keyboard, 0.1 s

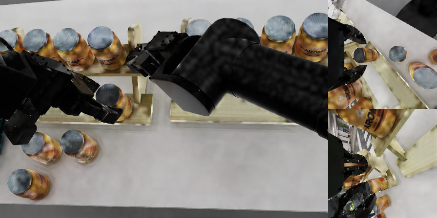R -200 701 403, -56 69 46, -63 0 -78, 0. L -270 736 318, 25 94 22, -66 0 75, 81. Camera 853, -18 92 36, 98 19 0

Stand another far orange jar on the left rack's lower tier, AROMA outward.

L> a9 r4 s5 e3 z4
